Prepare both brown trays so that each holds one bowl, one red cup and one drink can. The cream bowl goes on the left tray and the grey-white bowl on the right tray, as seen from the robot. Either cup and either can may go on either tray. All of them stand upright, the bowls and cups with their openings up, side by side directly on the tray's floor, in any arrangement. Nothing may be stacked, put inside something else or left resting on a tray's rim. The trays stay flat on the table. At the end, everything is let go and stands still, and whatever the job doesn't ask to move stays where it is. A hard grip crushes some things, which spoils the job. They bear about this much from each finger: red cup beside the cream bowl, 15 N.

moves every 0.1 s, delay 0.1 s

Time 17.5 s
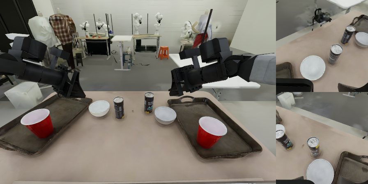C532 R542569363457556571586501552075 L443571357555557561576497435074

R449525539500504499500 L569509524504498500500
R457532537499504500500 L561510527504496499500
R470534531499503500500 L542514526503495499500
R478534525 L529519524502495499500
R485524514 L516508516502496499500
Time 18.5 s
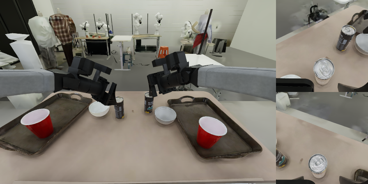C532 R525581379461555573588499548074 L469587368554558561575499434074

R490507501 L508486501503499498500
R493508500 L506489501
R497507500 L502493501
R500502501 L500496501
L500497500
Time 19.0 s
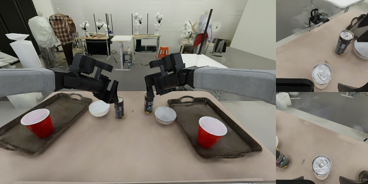C532 R522583379460556573587500549074 L471584369554555563576499435074

R501498501 L500497500
L500497500
L500497500
L500498500
L500498499
L500498499
hold
L500498499
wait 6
R502510497 L503506503
R503520495 L507514507
R500533500 L510529510
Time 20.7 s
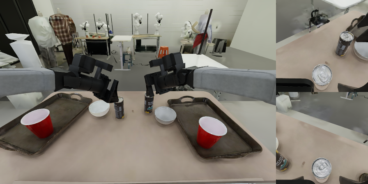C532 R521583380459553574587500549074 L472583370555554564576500435074

R496537507496500498500 L511545512
R490533517 L511556512495500503500
R487534521 L509561510493500504500
R489525518 L508550509494499504500
R491513514 L508536510496499503500
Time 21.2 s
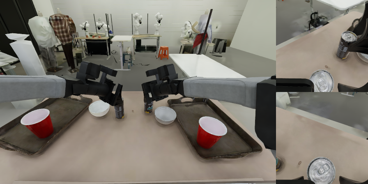C532 R519597385460556572587500549074 L476591374556552565575500434074

R495502509 L506524508497499502500
R497497506 L503521505497499502500
R498498503 L500523503496499502500
R499502501 L500526502496499502500
R500504500 L500527501495499502500
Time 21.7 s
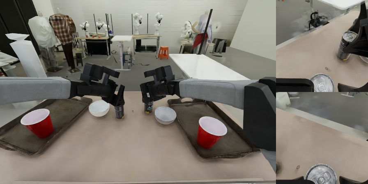C532 R517597388460555573587500549074 L478592376556551565576501435074

R500504500 L500527501495499502500
R500504500 L499524501496500502500
R500503500 L499516500497500502500
R500501500500500500469 L499505500499500501469
R500499500500500500469 L499499500500500500469
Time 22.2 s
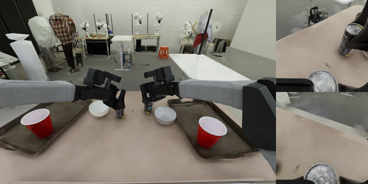C532 R517599388460556573587500549067 L478599376555555563576499435066

R500499500500500500483 L499498501501500500484
R500499500500500500494 L499498500500500500494
R500499500500500500494 L500498500500500500494
R500499500500500500494 L500498500500500500494
R500486500500500500504 L500485500500500500504
R500473500 L499472500
R499460501 L501459502
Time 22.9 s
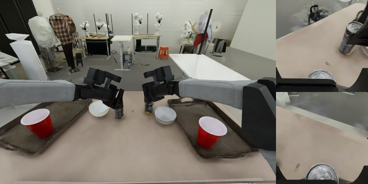C532 R518598387461558571587500549049 L477599375553558562576499435049

R498449504504500502500 L502448505505500497500
R497455506506500503500 L503454507506500496500
R497468506506500503500 L502466505506500497500
R499483502504500502500 L501475502504500498500
R500487501503500502500 L500478501504500498500
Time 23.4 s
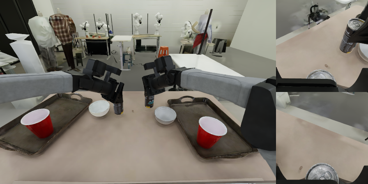C532 R517589387461558571587500549049 L477591375553559561576499435049

R500487501 L501477503505500497500
R499487501 L501477503505500497500
R499488500 L501477503505500497500
R500488500 L501478502504500498500
R500490499 L501479502504500498500
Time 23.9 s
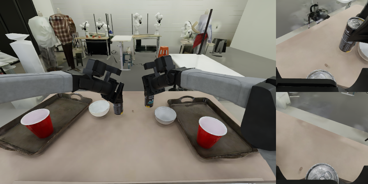C532 R517588388460557572587500549049 L477591375553559561576499435049

R501491498 L500481501504500498500
R500491498 L500487500
R501492498 L499494500
R501492498 L499502499
R501492498 L499507499
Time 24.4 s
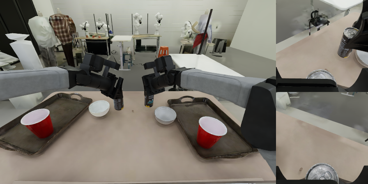C532 R517588388460557572587500548049 L478584376555554564576500435049

R500491499 L499507499
R500493500 L499507499
R500496500 L499507499
L499507499
L499507499
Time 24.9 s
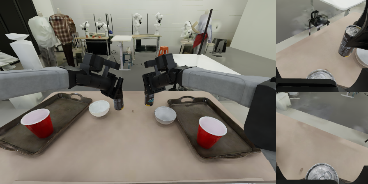C532 R517586388460556573587500548049 L478584376555554564576500435049

L499507499
L500507499
L499507499
L499507499
L500506499
L500504500
L500503500
L500503500
R507497505 L494492504499499500500
R514493509500501499500 L488481508499497500500
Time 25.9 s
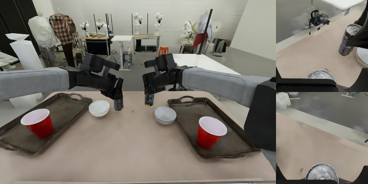C532 R517586388460556573587500548049 L477585376554555563576500435049

R527485514500503499500 L472467518501492500500
R540476522501505500500 L459451532505487498500
R553472524503508501500 L437458541505480498500
R560474521503510500500 L423471543503476498500
R563481510502512499500 L416487538501474499500
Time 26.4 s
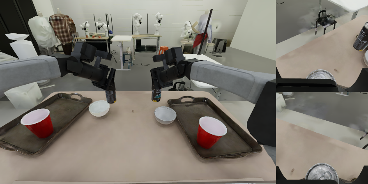C532 R530580392465557574591501542049 L465575381546556569583500444049

R563482501501512499500 L417491534501474499500
R560493496501512499500 L420494529502475498500
R558504496501513499500 L421499525502476498500
R553524496499512499500 L421509519502477498500
R548540496497511499500 L420518513500478499500
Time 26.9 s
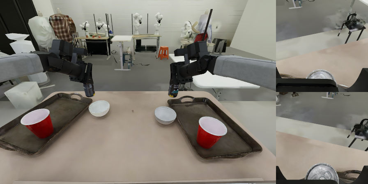C532 R554575393477554581596500527049 L431576395521556580597501474049

R536550497496507498500 L427526507500483499500
R526552496496504498500 L435528505501487498500
R515543497497502499500 L457528501501492498500
R508534498 L477526498501496498500
R505526500 L492517499
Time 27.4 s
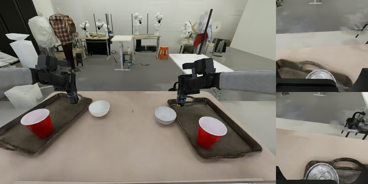C532 R565590392483555582598500520049 L404593398504557582600502494049

R505525500 L500513498
R505523499497500498500 L501504500
R505522498496500498500 L501500500
R505520499496500498500 L501498500
R505519499496500498500 L501498500
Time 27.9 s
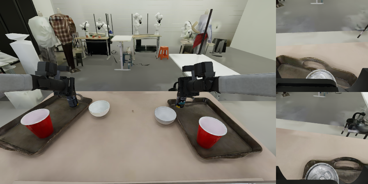C532 R565592392483553583598500520049 L403598398503556583600502495049

R505519500497500498500
R505518500497500498500
R505518499496500499500 L501498500
R504517500497500499500 L501498500
R503516500497500499525 L501498500501501499525
R501515499497500499525 L501498500500501499525
R499512499497500499516 L501499499500501500515
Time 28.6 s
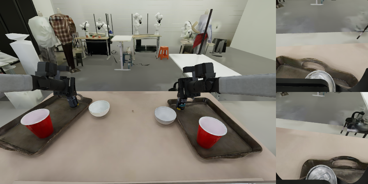C532 R566594392484554583598500519067 L403597399504555584600501495067

R499512498 L501502498
R499509499 L500503498
R499505499 L500503498
L500503498
L500503498
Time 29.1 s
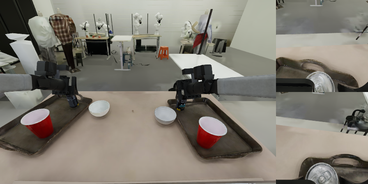C532 R566597392484556581598500519074 L403596399504554584600500495073

R500488493 L499494492
R501477486 L498484487
R502458476 L499468480
R502438468504499501500 L500456476
R492425460508499501500 L505454471502500500500
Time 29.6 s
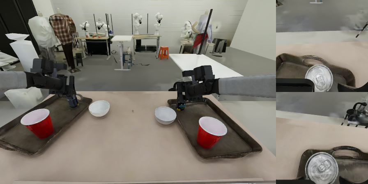C532 R567598386485563577598500519074 L403592393504557582600500495073

R483424456509499501500 L511458468
R465446447506497499500 L524475466499500498500
R452469443504497498500 L536491466497500497500
R444495444501497496460 L548512468494500496460
R444508448499497494460 L554526470492499495460
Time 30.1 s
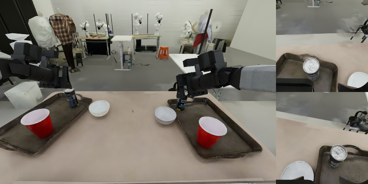C532 R555579368481559579596496526066 L411575379508555583600498492066

R451514458497494489475 L549536478487499489476
R458514467496490484500 L543538485482499484500
R464520485498492486509 L533542500486498486506
R464528499501494489500 L531548513491498490500
R474527511502497494500 L523547522495498495500
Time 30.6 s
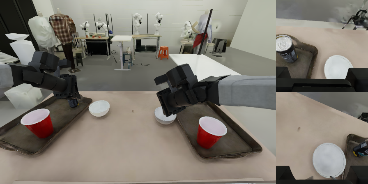C532 R534591351481569570589483542034 L428586370517565574598484492034

R482521519503499498500 L518542522497499497500
R489504518505501501500 L512529518
R493491514505501502500 L508516514
R496484510505501502500 L507508511
R496483509505501502500 L507506511
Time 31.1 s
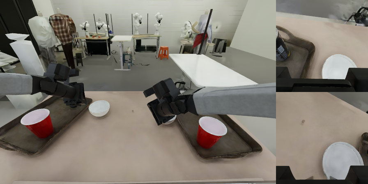C532 R528602353482571568587479545034 L431597373517568572598481494034

R497485508505501502500 L507506511
R497485508505501502500 L507506511
R497487506504501502500 L505507507
R498490504 L504507503
R499493502 L503504501
